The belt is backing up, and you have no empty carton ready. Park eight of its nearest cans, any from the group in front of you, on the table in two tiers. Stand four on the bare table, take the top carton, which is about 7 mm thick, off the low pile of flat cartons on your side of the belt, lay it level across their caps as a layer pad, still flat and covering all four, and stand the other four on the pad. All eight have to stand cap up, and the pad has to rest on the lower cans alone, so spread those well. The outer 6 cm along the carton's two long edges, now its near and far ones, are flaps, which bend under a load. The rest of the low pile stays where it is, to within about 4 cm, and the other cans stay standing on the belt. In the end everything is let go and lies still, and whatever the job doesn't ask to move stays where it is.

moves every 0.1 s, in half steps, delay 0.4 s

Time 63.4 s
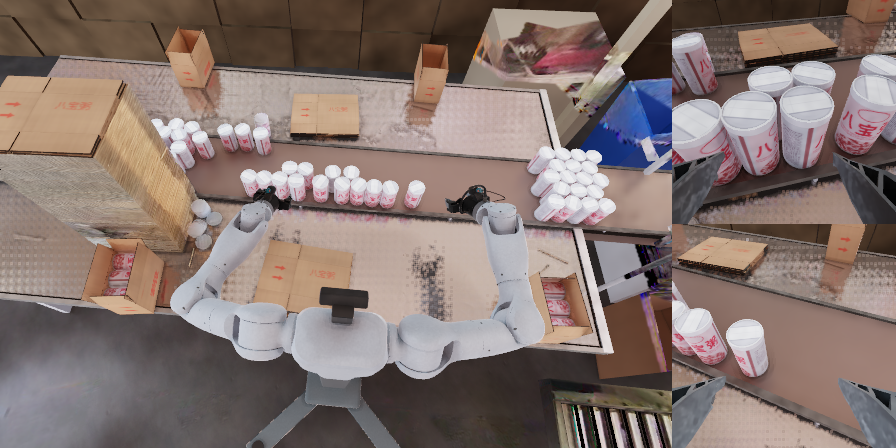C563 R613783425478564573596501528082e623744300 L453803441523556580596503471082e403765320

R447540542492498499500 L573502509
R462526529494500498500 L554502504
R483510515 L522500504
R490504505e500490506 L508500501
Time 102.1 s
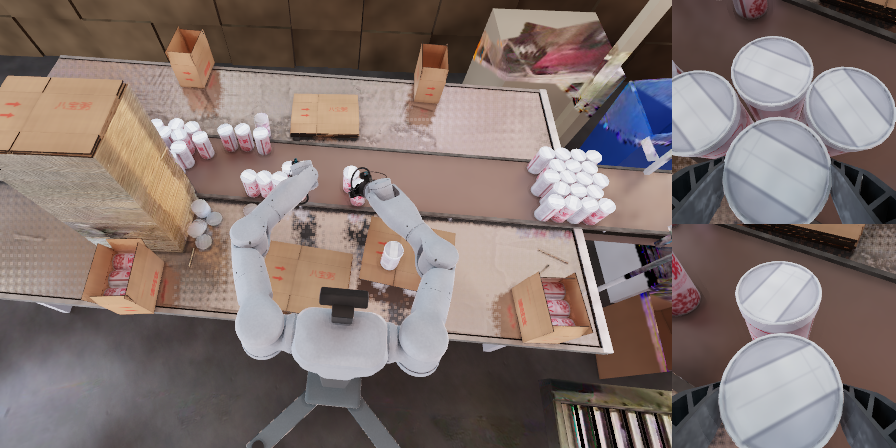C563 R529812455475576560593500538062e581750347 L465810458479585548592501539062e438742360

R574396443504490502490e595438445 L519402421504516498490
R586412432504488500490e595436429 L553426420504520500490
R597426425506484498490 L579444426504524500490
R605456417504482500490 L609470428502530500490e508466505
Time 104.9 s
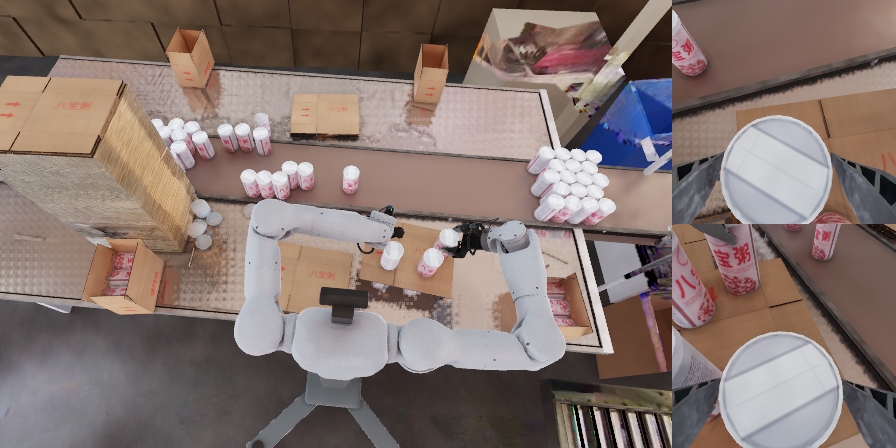C563 R601788383444574536554500584080e627730284 L549788395520585549592500462080e458718363

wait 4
R500482500 L500484500
R500464500 L500468500
R504438504 L498442500
R508422503502504500500 L494428498
R532424506502516500500 L479432489
R552434502502524500500 L463446480
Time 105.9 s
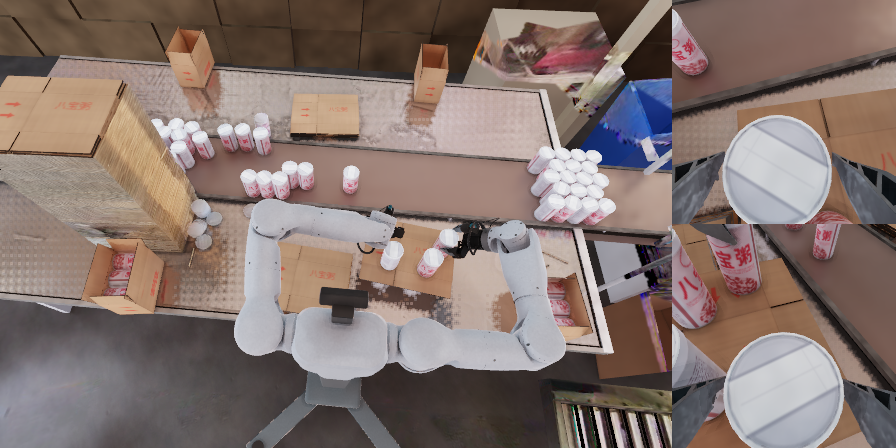C563 R601786383444575536554501584081e627730283 L549786395520585549592500462081e458717363

R550452501502522500500 L465464480
R540464501504518500500 L473474486e471470488
R520482501502510500500 L485486493e485476491
R508492501 L494492500
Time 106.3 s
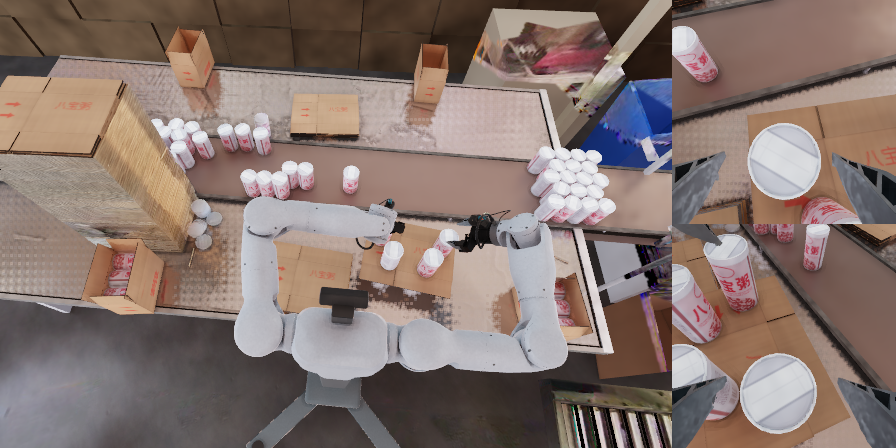C563 R604775383446575538558501581081e627729282 L547776394520585549592500462081e456712362

R502498502
R502498502
R502498502
hold
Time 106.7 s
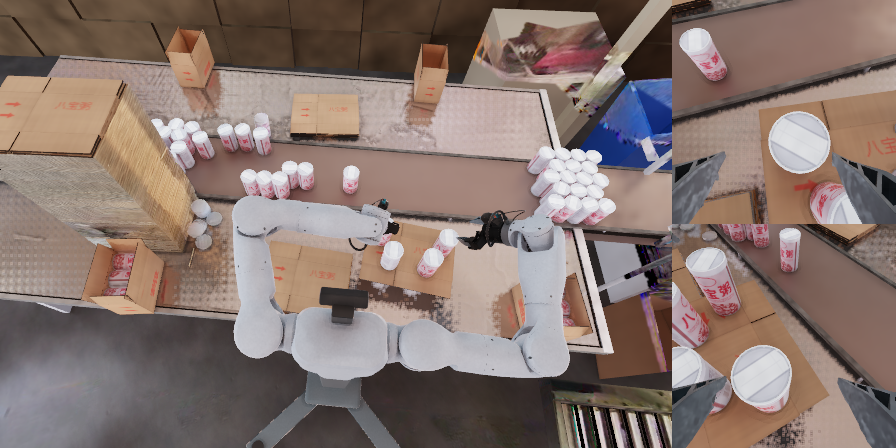C563 R611768383451575545568501573081e626729279 L541771391520585549592500462081e450707360

hold
hold
hold
hold
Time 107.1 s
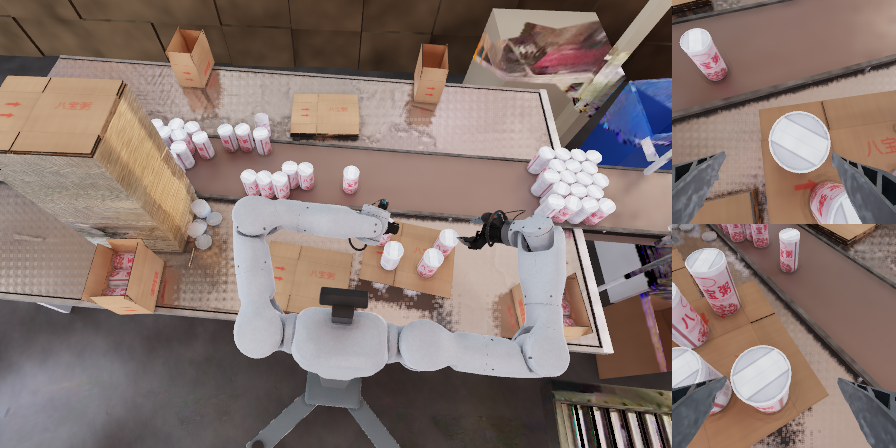C563 R611768383451575545568500573081e626729279 L541770391520585549592500462081e450707360

hold
hold
hold
hold
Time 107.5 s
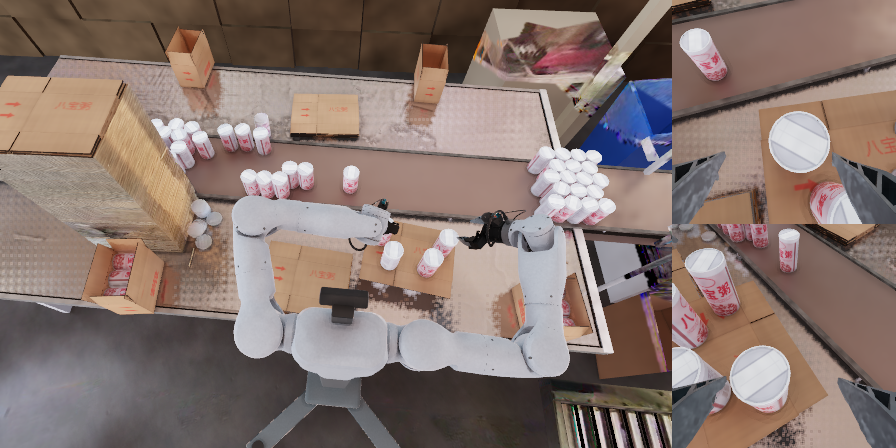C563 R612768383451574545568500573081e626729279 L541770391520585549592500462081e450707360

hold
hold
hold
hold
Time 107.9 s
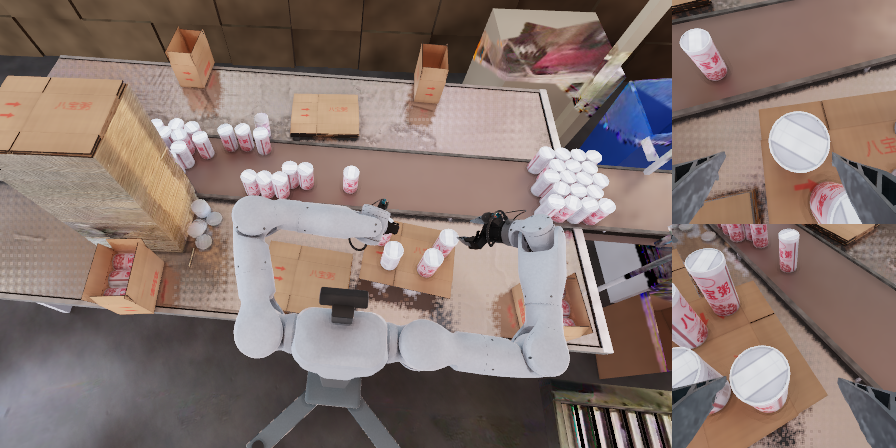C563 R612768383451574545568500573081e626729279 L541770391520585549592500462081e450707360

done
